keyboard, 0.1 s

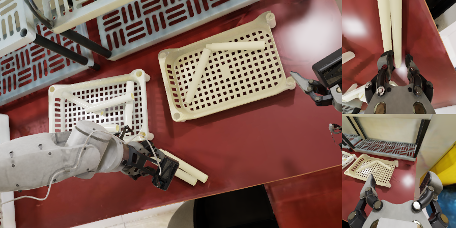R 42 655 204, -45 28 85, 88 -2 48, 120. L -354 839 11, 23 97 -11, -46 1 -89, 29. Camera 857, -35 93 15, 94 35 0

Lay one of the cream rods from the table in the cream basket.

L> x29
